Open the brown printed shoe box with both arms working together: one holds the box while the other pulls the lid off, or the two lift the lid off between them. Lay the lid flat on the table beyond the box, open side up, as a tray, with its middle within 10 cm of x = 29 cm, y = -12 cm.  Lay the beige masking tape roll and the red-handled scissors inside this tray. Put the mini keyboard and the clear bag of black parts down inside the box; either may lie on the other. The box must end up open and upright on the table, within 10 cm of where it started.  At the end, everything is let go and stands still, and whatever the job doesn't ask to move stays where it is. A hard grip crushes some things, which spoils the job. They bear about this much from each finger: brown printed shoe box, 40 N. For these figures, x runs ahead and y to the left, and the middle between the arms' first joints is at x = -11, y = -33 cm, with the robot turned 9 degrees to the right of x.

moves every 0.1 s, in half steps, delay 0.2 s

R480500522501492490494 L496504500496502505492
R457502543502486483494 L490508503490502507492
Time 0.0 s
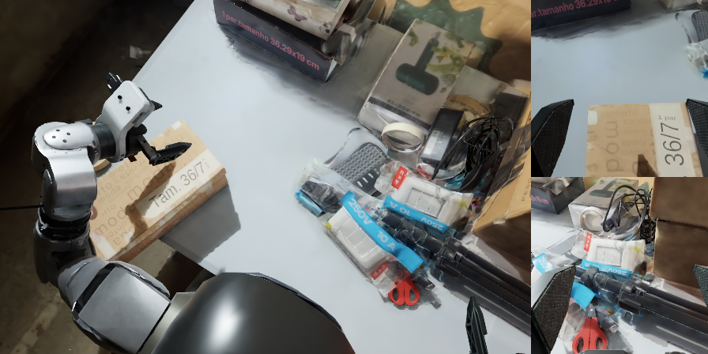C574 R581634246510530595599504488083e541640188 L464636313564561547561497421082e428631261

R447500553504482478500 L488510504488504511495
R443498558505480475494 L488512502486504512490
R442496561505480472495 L488512502486506512490e479462507
R444496560504480473500 L488510502487504509494e480462504
R442496561505478472494 L488508504487504509490
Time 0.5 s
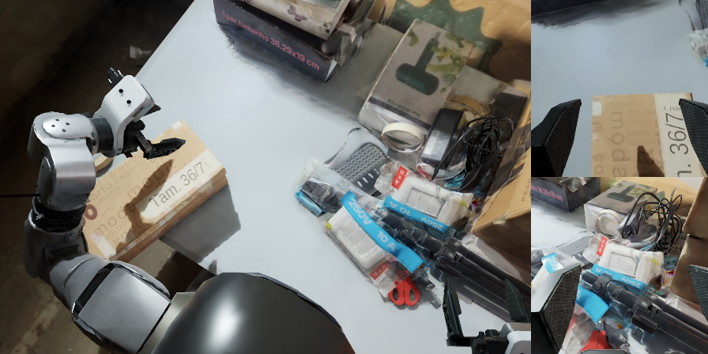C574 R571636255503527596600491500072e538642190 L461638314560569540560495420067e426627262

R438498563505478472494 L488508504487504509491
R441498559507480476500 L487508505488504511495
R439496560506480474494 L486510503488504511491
R437496564506478474494 L488510502487504509491
R439496560505478475500 L488508504487504509494
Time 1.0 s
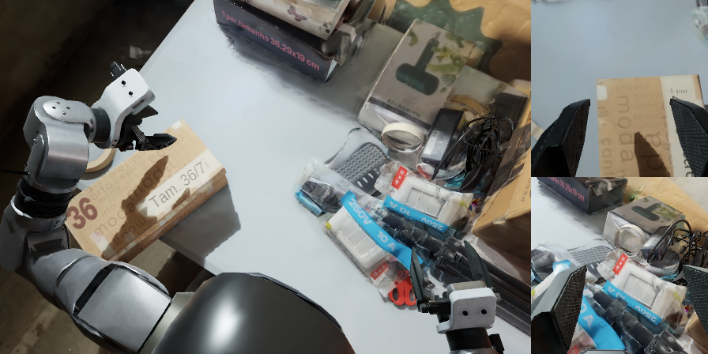C574 R560637267494525597595473513065e536644194 L458640315555578532558492419054e423620264

R437496561506478477494 L487508505487504509490e491460509
R437498561505478475495 L487506505488504511491e494456510
R440500557506480477500 L489506506490504510495
R436502555505478472494 L489508506489504508490
R432504555506476469494 L486510508486504512491
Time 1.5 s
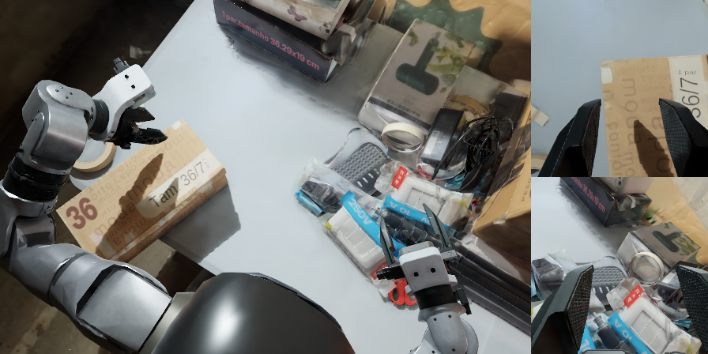C574 R547637280483525596586456526057e538645199 L456643315549585521556488418041e423613267

R448502539506480477500 L488504507490504510495
R444506535508480477500 L487506505489502508491
R437508534511476474500 L485510506488500507492
R419510535518470470500 L484510509487494500492
R413514529522468470500 L481512508487486493495e503484505
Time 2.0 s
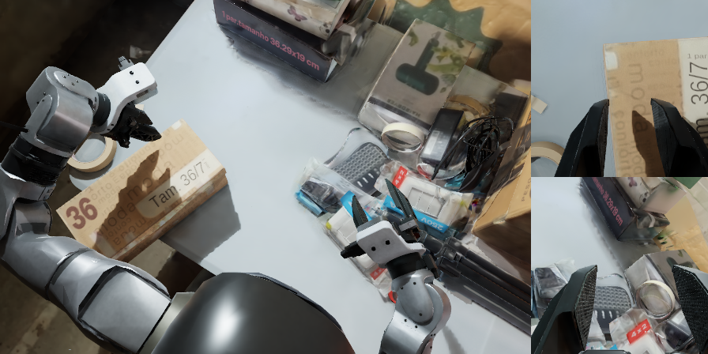C574 R536640288474525593572440536052e540645204 L453646316542590511555484418025e423609270

R409518517523468472500 L483512507489482488494e500488500
R408520511524468473500 L484510509491482487500
R434510504519478481500 L491504509494488489500
R436512500519478481500 L490504510495486491495
R430512497523474479500 L489508508492484489495
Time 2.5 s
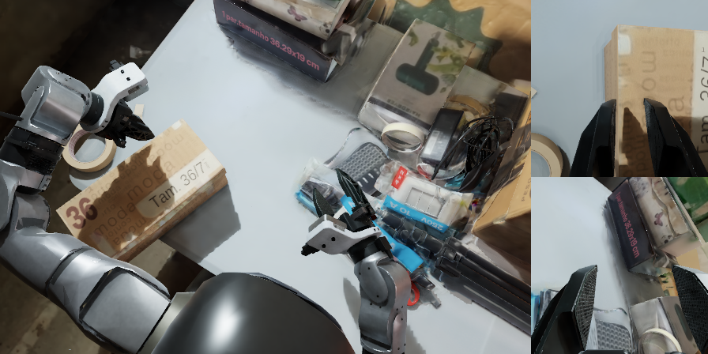C574 R520646291460520589550423540052e540646205 L449650317546589507563473427018e424607271

R417522493524468473500 L484512509490480485494
R414522492526468472500 L483514507490480485500
R414522492527468474500 L483514507490480485500
R414524492525468475500 L484512509491480487500
R413524490525466475500 L482514509489480488500
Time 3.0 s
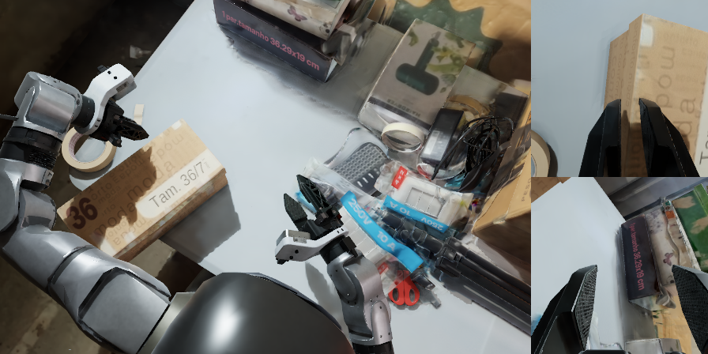C574 R507652290447516583527410534052e540646207 L445654317552585506569462438011e425609272

R413524490525466475500 L481516508489480488500e510500515
R441512491518476483500 L485510506494488492500e507494510
R446510493515480485500 L486508503494488492489
R449508493516482487500 L489504508496488493489
R445508495517480486500 L489504508494488492500
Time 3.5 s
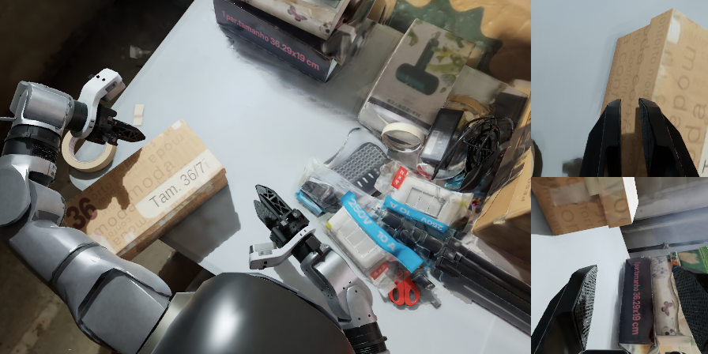C574 R494658288434516574505403525052e540646212 L443658318558581506572452450002e427610274

R461502496513486491500 L490506503495492496500
R466500496510488493500 L491502500
R467496497511488494500 L494498501
R466496500511488494500 L498494505
R470494500510488497500 L500494504
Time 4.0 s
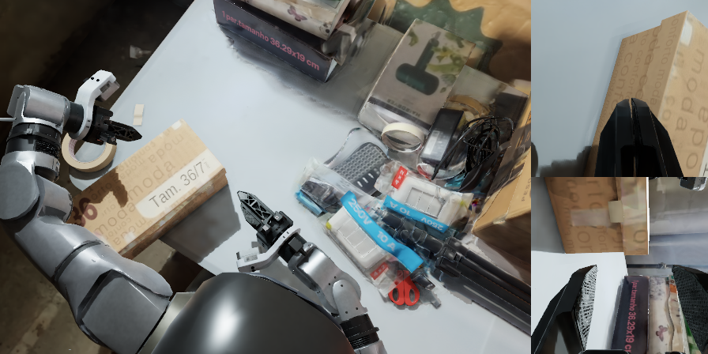C574 R487662287429517568494402518052e539646215 L441659318560579506573448455000e428611275

R474494498510490497500 L499496503
R475492500508492498500 L497496504e499484503
R475492500508492498500 L499496503e500484504
R476490502508492498500
R480492501508494498500
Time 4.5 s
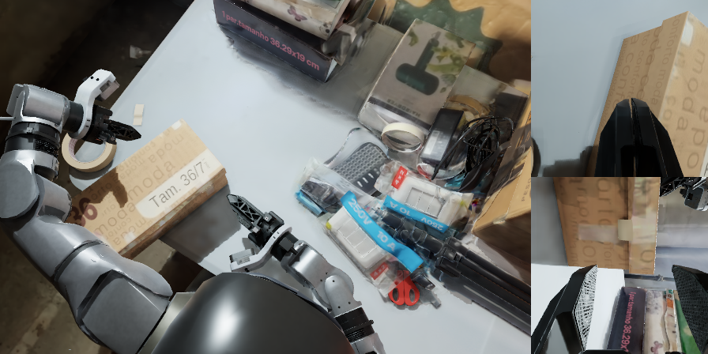C574 R483663287426518565489402514052e538646217 L441659319560580507573449454000e428610275

R483488502507496501500
R488486502505496502500
R490484503504496503500
R490484503504498503500
R490486503
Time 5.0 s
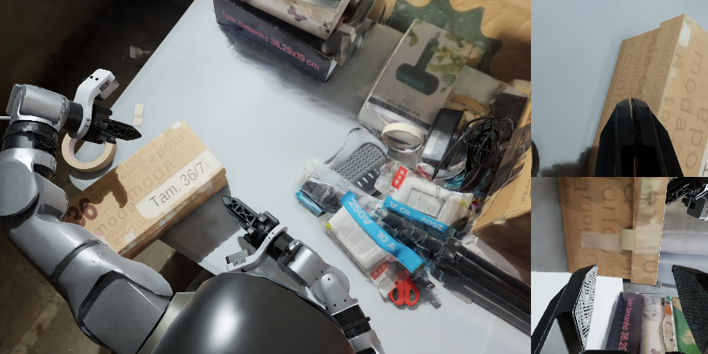C574 R482664287425518564486402512052e538646218 L441659318561579507573448455000e428609275

R492488502
R494490501
R497492499
R498494501
hold
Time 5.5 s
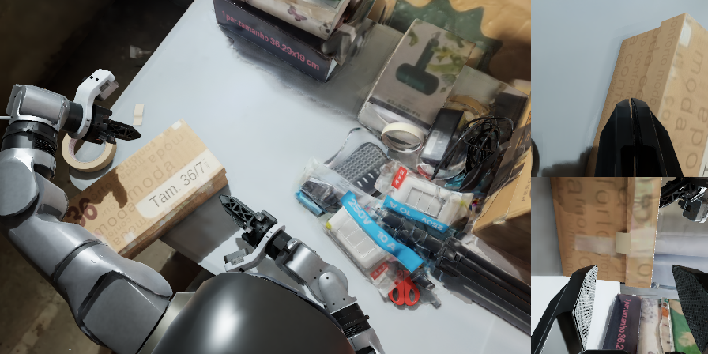C574 R481663287424517563487401511052e538646219 L441659318560579507573449455000e428609275

hold
hold
R486500503500494500500 L504502498
R469500505500488500500 L505506497
R459502508500486500500 L509506495
R458504507498486501500 L512506496
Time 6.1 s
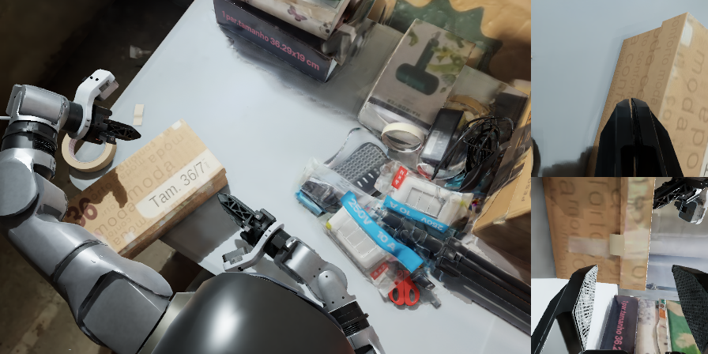C574 R478662288423516561487401510052e537645221 L441659318560580507573449455000e428609275

R463508511498492501500 L513506495
R467510515 L514506497501502497500
R469510519 L513508495
R471512522 L512510493
R483510514501500497460 L514508492
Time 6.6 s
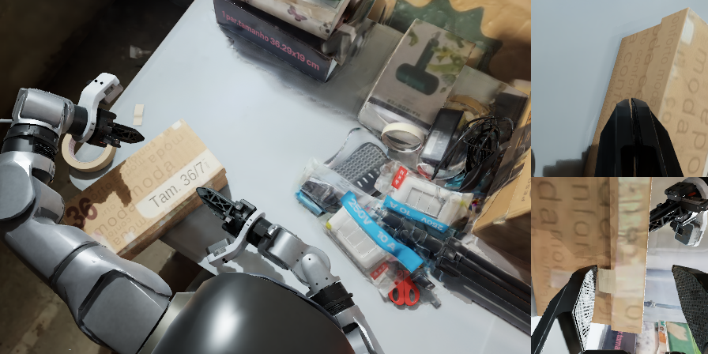C574 R470662290419515556488401509052e533644227 L443660317559580507573450454000e427609274

R494510506501500497460 L514504492
R500504500501500497462 L513502491
R500506500500500496474 L517500489
R500506500500500496474 L519498485497502495500
R499506498500498496474 L522498481496502493500
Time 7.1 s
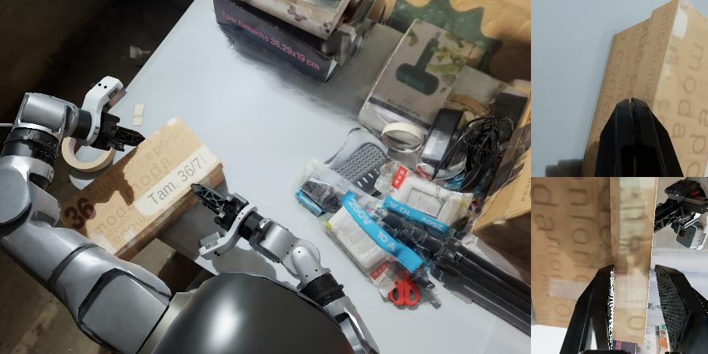C574 R468662292419515557488401509027e530644230 L443661317558581509574452453000e426609272

R499488498 L522482481495502491500
R500470500 L523464483494502489500
R501454502 L527448488493502488500
R503446505 L530438493496504484500
R502446504 L529438491496504484500
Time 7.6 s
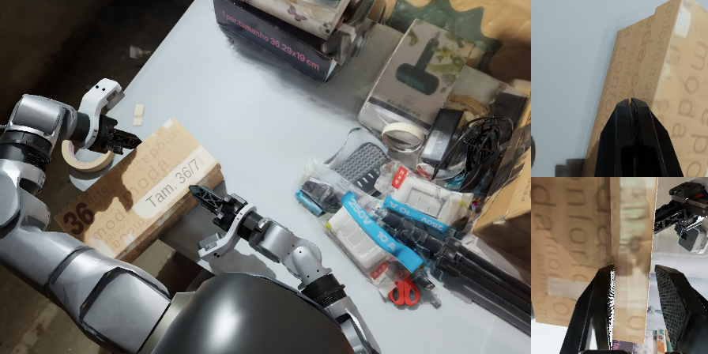C574 R467659292418517555485401509027e531644230 L442658315554584510577455455000e424606271

R502446504 L528440489496504484500
R502462504 L529456491498504483500
R502480504 L529472491498504483500
R500492504 L528484492498504483500e500494500
R500494504 L527488490496504484500
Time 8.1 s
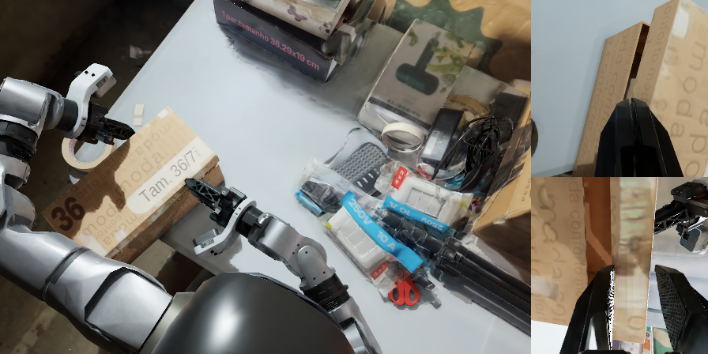C574 R467651292418517555485401509027e531644230 L442650316554584510577456455000e424600270

R500496504 L526490488496504484500
R500496504 L526490488493504483500
R499496503 L526490488494504485500
R499496503 L526490488494504485500
R499496503 L525490487496504484500
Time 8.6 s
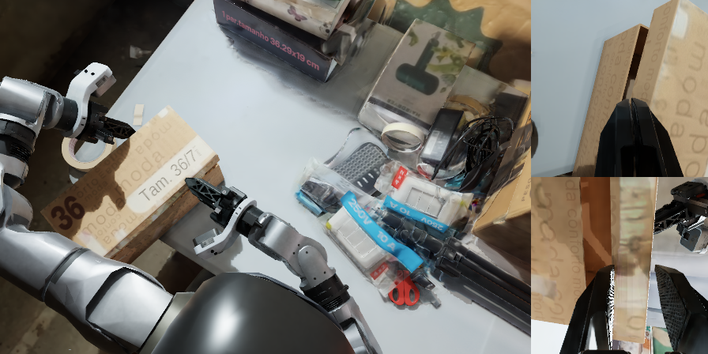C574 R468651292418517555485401509027e531644230 L443650316554584510577456454000e424599270

R499496503 L526490488496504484500
R499496503 L526490488496504484500
R500496504 L526490488493502483500
R500496504 L526490488494502485500
R499496503 L526490488493502483500
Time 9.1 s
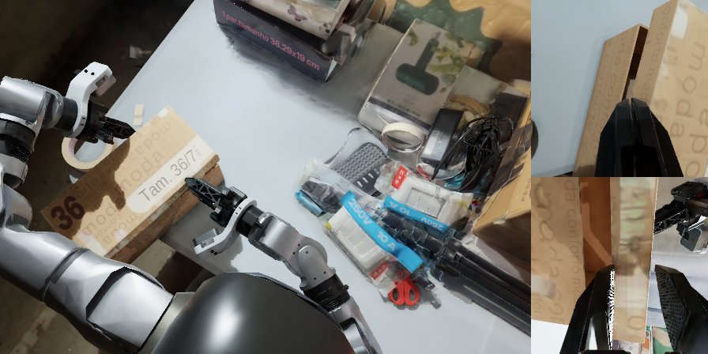C574 R468651292418517555485401509027e531644230 L442649316554584510577456454000e424599270

R499496503 L526490488496504484500
R499496503 L526490488496504484500
R522486504487498514490 L509492500506512481500
R546476505476496522490 L493494508515520478500
R560468506466494530490 L489496508525524480500
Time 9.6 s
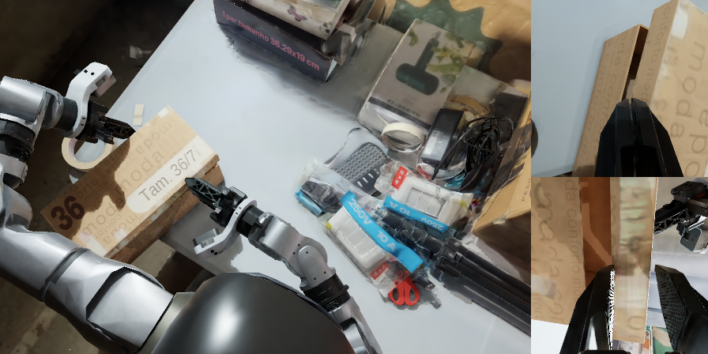C574 R468650292418517555487401510027e533643230 L443649316556582510575454453000e424600270

R563460507463494533490 L479506507530520493500
R557458508464494535490 L496498505533520489500
R554458512463494533490 L505490509536520487500
R551460514462496532490 L506490506536518487500
R547460516462498532490 L506490503536516487500
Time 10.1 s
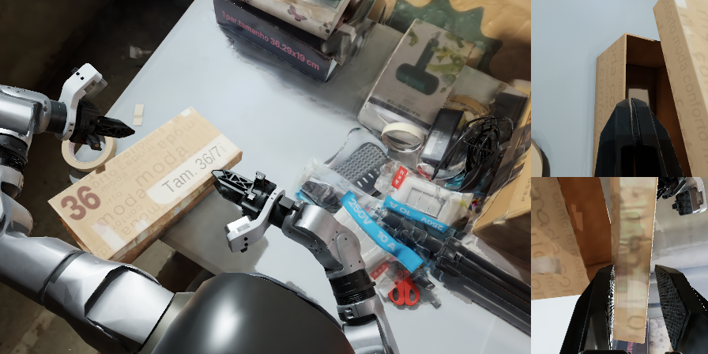C574 R480645293413515547503407537027e538641231 L442649317568572515561457433000e422603267

R543460517460500531490 L507490501536514487514
R541462521459500529490 L509490500535514490507
R539464522458502527490 L508490498536514492506
R536466524460502526490 L510488497536514492500
R534466525459504524490 L508490494535512493505
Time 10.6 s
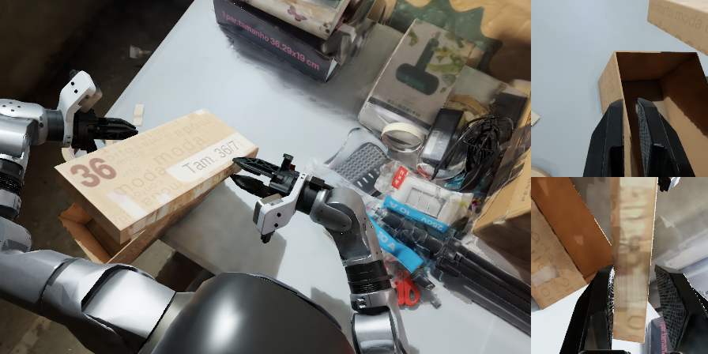C574 R487639295409512540518425563027e541639234 L444647317576561524549471418006e419609261

R529466525459504524490 L510488493536512494500
R525466525456504524490 L510488490536512494506
R520464525458504523490 L509486488535512497500
R518466525458504523490 L511486487535512497506
R515468524459504522490 L512486484534512500505
